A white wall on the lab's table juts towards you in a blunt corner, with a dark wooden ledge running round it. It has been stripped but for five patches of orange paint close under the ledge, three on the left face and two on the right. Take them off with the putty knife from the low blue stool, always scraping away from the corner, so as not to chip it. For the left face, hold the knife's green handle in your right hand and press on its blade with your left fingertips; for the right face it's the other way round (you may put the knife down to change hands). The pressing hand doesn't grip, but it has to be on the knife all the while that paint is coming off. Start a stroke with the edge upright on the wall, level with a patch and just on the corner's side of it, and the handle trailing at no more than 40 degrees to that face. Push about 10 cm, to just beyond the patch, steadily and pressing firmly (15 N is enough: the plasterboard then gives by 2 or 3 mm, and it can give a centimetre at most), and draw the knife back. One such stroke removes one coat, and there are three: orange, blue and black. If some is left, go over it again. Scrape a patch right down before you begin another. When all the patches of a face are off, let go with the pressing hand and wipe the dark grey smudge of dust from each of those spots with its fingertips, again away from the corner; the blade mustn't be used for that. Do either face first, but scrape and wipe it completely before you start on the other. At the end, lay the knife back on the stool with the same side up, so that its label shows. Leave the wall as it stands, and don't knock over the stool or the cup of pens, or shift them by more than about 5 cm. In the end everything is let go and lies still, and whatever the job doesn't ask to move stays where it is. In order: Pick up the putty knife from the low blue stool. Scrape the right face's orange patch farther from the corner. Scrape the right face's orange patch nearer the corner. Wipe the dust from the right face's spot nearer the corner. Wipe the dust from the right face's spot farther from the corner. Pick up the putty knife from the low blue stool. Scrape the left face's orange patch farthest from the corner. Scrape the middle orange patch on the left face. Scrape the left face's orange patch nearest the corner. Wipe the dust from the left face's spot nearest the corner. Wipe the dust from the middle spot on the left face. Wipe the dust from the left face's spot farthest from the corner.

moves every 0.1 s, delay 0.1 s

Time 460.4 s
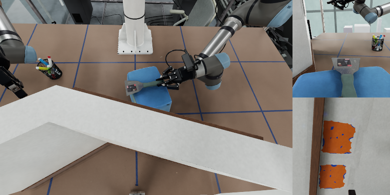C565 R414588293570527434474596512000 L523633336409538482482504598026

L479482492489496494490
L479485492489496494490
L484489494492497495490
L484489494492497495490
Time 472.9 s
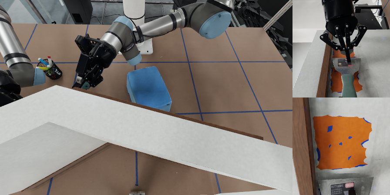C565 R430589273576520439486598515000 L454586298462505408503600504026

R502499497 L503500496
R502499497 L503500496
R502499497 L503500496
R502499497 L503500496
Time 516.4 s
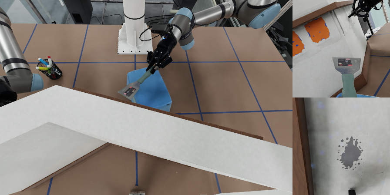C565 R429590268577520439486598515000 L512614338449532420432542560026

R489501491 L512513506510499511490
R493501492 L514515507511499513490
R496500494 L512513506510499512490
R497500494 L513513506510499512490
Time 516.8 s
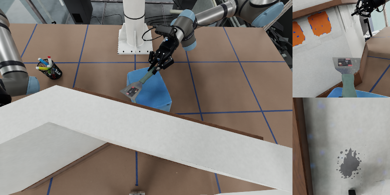C565 R426590265577520439486598515000 L514617340447534422429532562026

R497500494 L513514507511499513490
R498500493 L514515507512499514490
R498500494 L512513506510499512490
R494500493 L511515505509499511490
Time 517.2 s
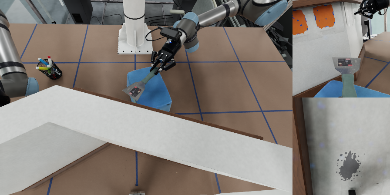C565 R425590264577520439486598515000 L517621342443535425425516564026

R490500492 L510517504507499509490
R486500490 L509519504507499508490
R485500490 L509520503506499508490
R484500489 L507521502505499506490
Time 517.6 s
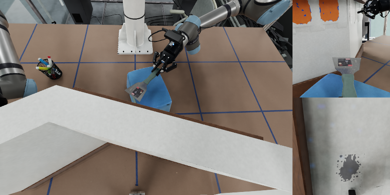C565 R423590263577520439486598515000 L520625344441535427424506565026

R484500489 L505523501503499504490
R483500489 L503524501502499502490
R483500489 L502524501
R482500488 L501520500
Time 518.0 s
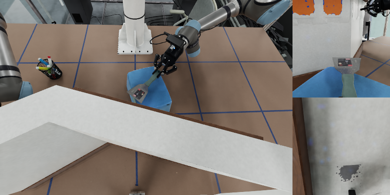C565 R420590260577520439486598514000 L521630344440535428423501564026

R480500487 L501516500
R479500487 L501512500
R483500489 L500508499
R483500489 L500506499
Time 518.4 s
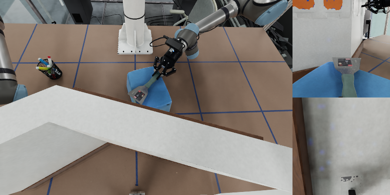C565 R415590258577520439486598514000 L521634344440535428423500564026

R483500489 L500505499
R481500488 L500504499
R484500490 L501503500
R484500495 L501502500500500501525
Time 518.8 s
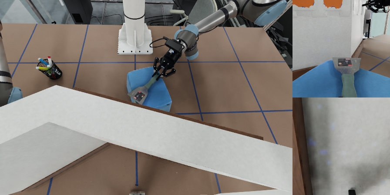C565 R411590256577520439486598514000 L521635344440535428423500564026

R484500500 L501501500500500501525
R487500508 L501500499500500500525
R489499513 L500499499500500500525
R491499519 L500499499500500500520
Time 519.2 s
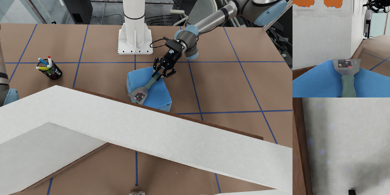C565 R408590255577520439486598514000 L521636344440535428423500564039

R494500522 L500498499
R496500524 L500498499
R498502525 L500497499
R499502526 L501497499
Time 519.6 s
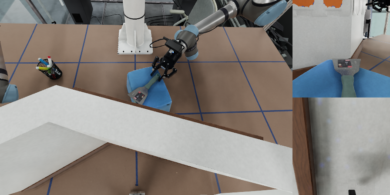C565 R407589260577520439486598514000 L521636344440535428423500564051

R499502524 L501497499
R500502524501500500522 L501495500
R502502523501500500522 L501494500
R504502524500500500522 L501493500
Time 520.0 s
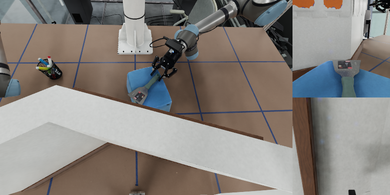C565 R407589266577520439486598514000 L521635344440535428423500564051

R505502524500500500522 L501492500
R505502525500500500507 L500492500
R505502525 L500491500
R505502525 L500491500
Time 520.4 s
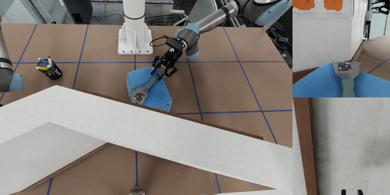C565 R408589271577520439487598514022 L521633344440535428423500564051

R505502524 L501491500
R504502519 L501493500
R505502518500500500529 L501492501
R506502516500500500529 L502492501
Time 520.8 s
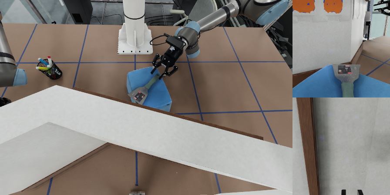C565 R409589277577520439487598515022 L521631344440535428423500564051

R507502516500500500529 L502491502
R507502515500500500529 L502490502
R507502514500500500514 L502490502
R506502513 L502491502
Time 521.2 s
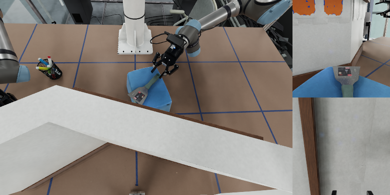C565 R411589280577519439487598514051 L521628344440535428423500564051

R506502512 L502492501
R505502511 L502493501
R505502511 L502493501
R504502510 L502494501
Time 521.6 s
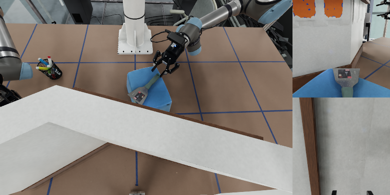C565 R412589283577519439487598514051 L522626345440535428423500564051

R504502509 L502494501
R503502508 L502495501
R503502507 L501496501
R503502506 L501496501
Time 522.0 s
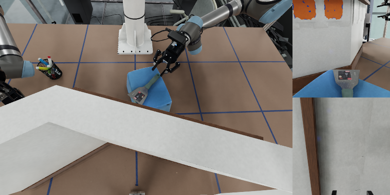C565 R413589285577519439487598514051 L522625345440535428423500564051

R502502505 L501497501
R502502505 L501497501
R502502505 L501497501
R502502505 L501498501
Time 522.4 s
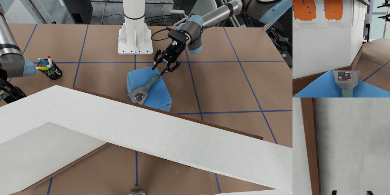C565 R414589286577519439487598514051 L522624345440535428423500564051

R501502505 L501498500
R501502504 L501498500
R501502504 L501498500
R501502504 L501498501
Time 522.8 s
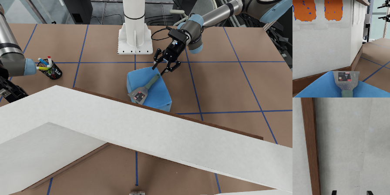C565 R415589287577519439487598514051 L522623345440535428423500564051

R502502504 L501498501
R502502504 L501498501
R502502504 L501498501
R501502504 L501498501
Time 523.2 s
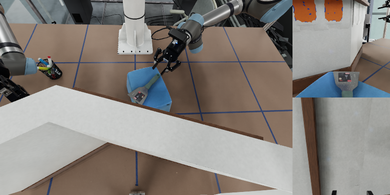C565 R415589288577519439487598514051 L522623346440535428423500564051

R500502503
R500502502
R500502501
hold
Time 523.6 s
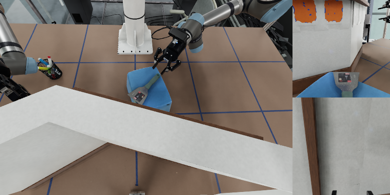C565 R415589289577519439487598514051 L522622346440535428423500564051

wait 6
R504501503501500502500 L500499498501500502495
R510503506502501504500 L501497496502499503495
R515504508502501505500 L501496494503498505495
R519505510502502506500 L502495492504498506490
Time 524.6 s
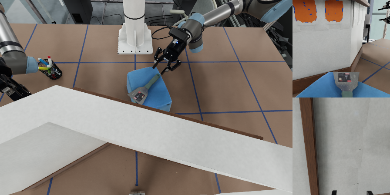C565 R416590289576521439485598515051 L522622346440535428423499564049

R520505511502502507500 L502494491505498506500
R521505512502502507500 L502494490505498507500
R521505512503502507500 L502493490505498507500
R521506512503502507500 L502493490505497507504
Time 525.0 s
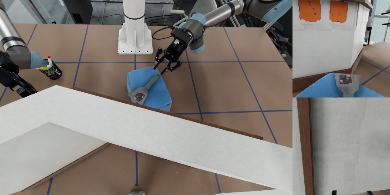C565 R421592292574526438480597517051 L523621344439535429422492563042

R521506512503502507500 L502493490505497507500
R521506512503502507500 L502493490505497506500
R521506512502502507500 L502493490505498506500
R521505512502502508500 L502494490505498506496
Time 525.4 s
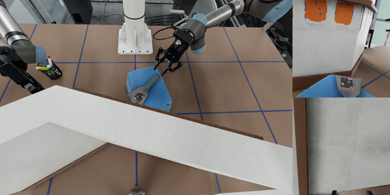C565 R426593295571532438475595520051 L523619342439534429422485560046

R521505512502502508500 L502493491504498507495
R521505512502502508500 L502493491504498507495
R522505512503502507500 L502493491504498507495
R522506512503502507500 L502493490505497507500
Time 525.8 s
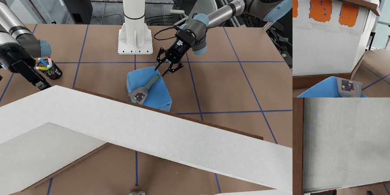C565 R431595297568538437469593522051 L524618340438534429422479558042

R522506512503502507500 L502493490505497507500
R522505512502501507500 L502493490505497507500
R522505512502501507500 L503493490505498506500
R522505511502501507500 L503494490505498506500
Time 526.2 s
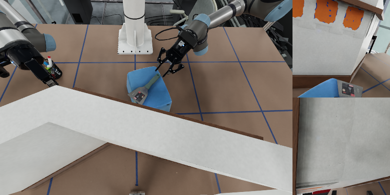C565 R436596300564543437464590525051 L524616338438533429422472556041

R522505511502502507500 L503494490505498506500
R522505511503502507500 L502494490505498507500
R522504512503502507500 L502494490505497507500
R522504512503502507500 L502493490505497507500
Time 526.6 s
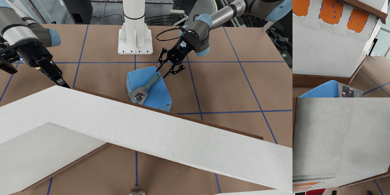C565 R441598303561548437459587527051 L525615336437533429423466553041

R522504512502502507500 L502493490505497507491
R522505512502502507500 L502493490505498507491
R522505512502502507500 L502493490505498506491
R522505512502502507500 L503493490504498506490
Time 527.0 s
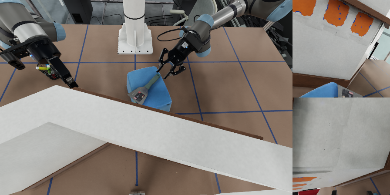C565 R446599306556553437454584530051 L525613334437532429424459550038

R522505512502502507500 L503493491504498506500
R522504512503502507500 L503494491504497507500
R522504512503501507500 L502493491505497507500
R522504512503501507500 L502493490505497507500
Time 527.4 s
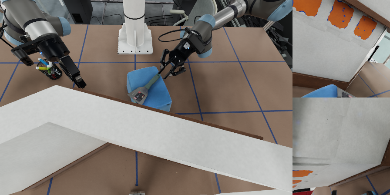C565 R451601308552558437450580532051 L526612332436531429425454547031

R522504512502501508500 L502493490505498507500
R522505512502502508500 L502493490505498507500
R522505512502502508500 L502494490505498507500
R522505512502502507500 L502493490505498507500
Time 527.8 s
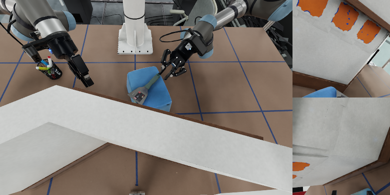C565 R456603311547562438445576535051 L526610330436531429427447543031

R522505512502502507500 L502493490505498507500
R522504512503502507500 L503493490505498507500
R522504512503502507500 L503493490505497506500
R522504512503502507500 L503493490505497506500
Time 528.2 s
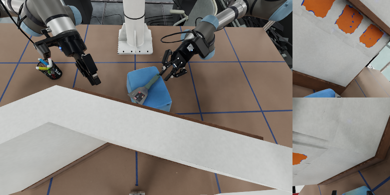C565 R461604314542566438441572537051 L526609328436530430429441540031

R522504512502502507500 L502493490504497506492
R522504512502502507500 L502493490504497506492
R522504512502502507500 L502493490504498507492
R522504512502502507500 L502494490505498507490
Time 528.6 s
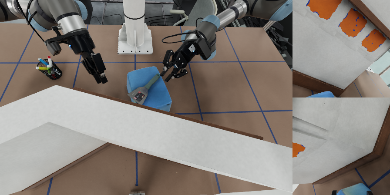C565 R466606317537570439438567540051 L527607326436529429432436536028

R522505512503502507500 L502493491505498507500
R522505512503502507500 L503493491505498507500
R522505512503502507500 L503493491505498507500
R521505512502502507500 L503493490505498507500
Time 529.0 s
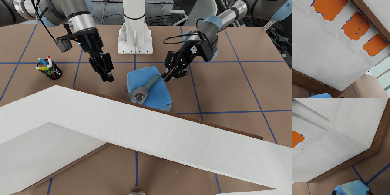C565 R471607320531574440434562542051 L527606324435529429435431532021

R521505511502502507500 L502493490505498507500
R521505511502502507500 L502493490505497507500
R521505511503502507500 L502493490505497507500
R521505511503502507500 L502493490505497507500
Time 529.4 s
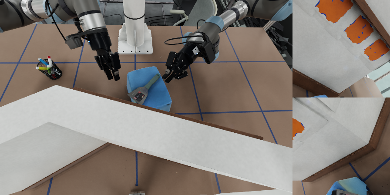C565 R476608322526576441431558544051 L528604322435528429438426528021

R522506512503502507500 L502493490505497506500
R522506512503502507500 L503493490504498506500
R522506512502502507500 L503493490504498506500
R522505512502502507500 L503494490505498506500
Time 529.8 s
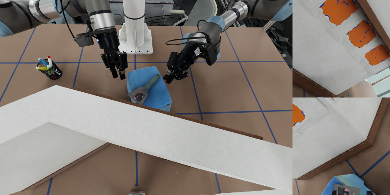C565 R481610325520579442429552547051 L528603320435527429442422523021

R521505512502502507500 L502493490505498507493
R521505512502502507500 L502493490505498507493
R521505511503502507500 L502493490505498507493
R522505511503502508500 L502493490505497507490
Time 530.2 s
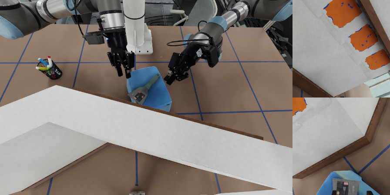C565 R485611328514581444427547549051 L529601318435527429446418519018

R522505511503502508500 L503493491505497507500
R522505512503502508500 L503493491505497507500
R522505512502502507500 L503493491504498507500
R522505512502502507500 L503493490504498507500
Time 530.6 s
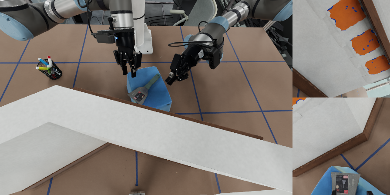C565 R490613331508583445424541551051 L529600316435526429450414515011

R522505512502502507500 L502493490504498507500
R522505512502502507500 L502493490505498507500
R521505512503502507500 L502493490505498506500
R521505512503502507500 L502492490505497506500
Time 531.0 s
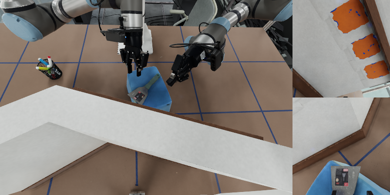C565 R495614334502585447423535553051 L530598314434525429455411511011

R521505511503502507500 L503492490505497506500
R522505511503502507500 L503493490505497506500
R522505511502502507500 L503493490505497507500
R522505512502502507500 L503493490505498507500
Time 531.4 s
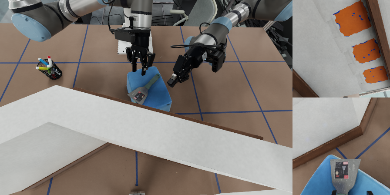C565 R500616337496586449422529555051 L530597312435524428459409506011

R522505512502502507500 L502493490505498507493
R522504512502502507500 L502493490505498507493
R522504512503502507500 L502493490504498507493
R522504512503502507500 L502493490504498507490
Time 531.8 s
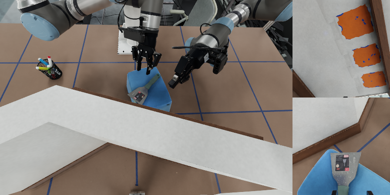C565 R505617339490586451421524557051 L531595310435524428465406501008

R522504512503502507500 L503493490504498507500
R522505512503502507500 L503493490505497507500
R522505512502502507500 L503493490505497506500
R521505512502502507500 L502493491505497506500
